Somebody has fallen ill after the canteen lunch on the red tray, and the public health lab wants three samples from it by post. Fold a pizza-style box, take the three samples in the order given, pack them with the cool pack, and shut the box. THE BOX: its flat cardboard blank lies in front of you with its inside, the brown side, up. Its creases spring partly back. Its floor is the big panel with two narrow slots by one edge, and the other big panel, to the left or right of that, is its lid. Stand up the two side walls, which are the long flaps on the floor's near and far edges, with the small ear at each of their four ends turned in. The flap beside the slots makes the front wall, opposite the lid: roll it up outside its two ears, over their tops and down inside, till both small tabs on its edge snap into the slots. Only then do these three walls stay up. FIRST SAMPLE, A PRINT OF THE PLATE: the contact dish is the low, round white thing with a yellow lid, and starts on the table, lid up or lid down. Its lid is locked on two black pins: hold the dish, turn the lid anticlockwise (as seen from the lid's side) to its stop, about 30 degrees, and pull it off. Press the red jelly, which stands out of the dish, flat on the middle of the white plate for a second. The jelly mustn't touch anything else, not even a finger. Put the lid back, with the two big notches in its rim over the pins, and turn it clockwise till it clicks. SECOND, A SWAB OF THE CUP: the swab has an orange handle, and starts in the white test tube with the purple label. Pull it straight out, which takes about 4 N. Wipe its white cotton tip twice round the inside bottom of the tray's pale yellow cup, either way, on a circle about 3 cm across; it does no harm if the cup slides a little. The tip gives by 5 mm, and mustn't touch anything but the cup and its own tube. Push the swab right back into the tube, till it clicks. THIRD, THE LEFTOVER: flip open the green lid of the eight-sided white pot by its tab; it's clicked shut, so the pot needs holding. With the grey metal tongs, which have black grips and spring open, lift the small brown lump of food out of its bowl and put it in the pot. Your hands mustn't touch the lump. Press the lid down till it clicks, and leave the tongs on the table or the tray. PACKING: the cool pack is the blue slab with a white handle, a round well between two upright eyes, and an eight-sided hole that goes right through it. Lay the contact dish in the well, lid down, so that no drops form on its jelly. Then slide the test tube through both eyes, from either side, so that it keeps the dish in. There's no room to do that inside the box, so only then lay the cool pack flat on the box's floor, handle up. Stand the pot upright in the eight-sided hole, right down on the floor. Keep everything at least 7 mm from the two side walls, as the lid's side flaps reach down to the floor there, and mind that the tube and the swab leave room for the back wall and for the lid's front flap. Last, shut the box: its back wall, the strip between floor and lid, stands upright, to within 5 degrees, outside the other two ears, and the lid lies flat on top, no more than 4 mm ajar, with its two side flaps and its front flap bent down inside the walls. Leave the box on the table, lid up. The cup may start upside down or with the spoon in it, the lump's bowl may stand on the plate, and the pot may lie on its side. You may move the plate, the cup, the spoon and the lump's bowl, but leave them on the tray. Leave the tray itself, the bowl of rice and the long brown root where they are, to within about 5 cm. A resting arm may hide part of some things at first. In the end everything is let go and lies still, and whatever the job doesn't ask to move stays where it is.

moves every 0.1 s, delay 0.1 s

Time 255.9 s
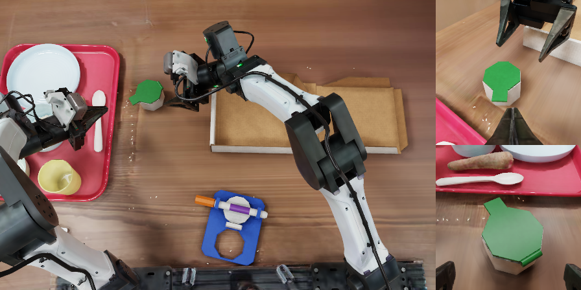C574 R467710349413549499498500600079 L437698332577535554557502418000

L499493500502499496500
L499496500501499497500
hold
hold
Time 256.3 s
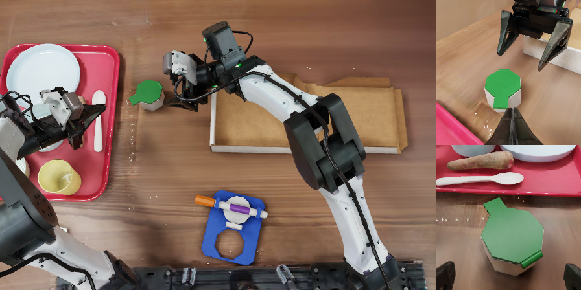C574 R467711349413549498498500600079 L436696333578531555557502418000

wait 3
L501502499
hold
L501502499
L501502499
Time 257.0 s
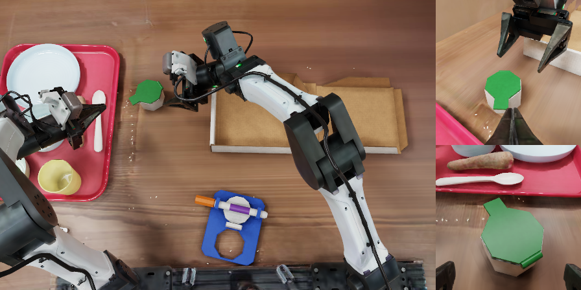C574 R467710349413549498498500600079 L436696333578530555557501418000

L501502499
hold
L501502499
L501502499
